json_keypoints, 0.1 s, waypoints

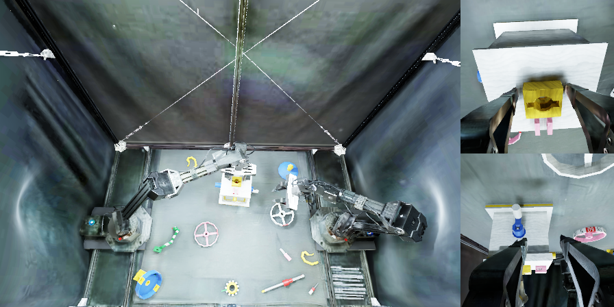R 126 -190 130, 7 56 -83, -99 10 -2, 36. L 203 -20 141, 0 -1 -100, -10 -100 1, 55. Camera -230 48 1236, 46 -3 -89, 0 -100 3
{"right": {"points": [117.5, -256.5, 229.8, 153.7, -192.5, 131.0, 98.4, -187.0, 129.9]}, "left": {"points": [203.3, -18.4, 261.3, 199.9, -57.4, 141.8, 207.0, 17.2, 140.8]}}

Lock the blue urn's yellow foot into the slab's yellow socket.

{"right": {"points": [117.8, -256.4, 229.7, 154.6, -192.3, 131.0, 98.7, -186.7, 129.9]}, "left": {"points": [197.4, -19.9, 261.3, 193.0, -57.9, 141.5, 200.7, 17.0, 141.1]}}
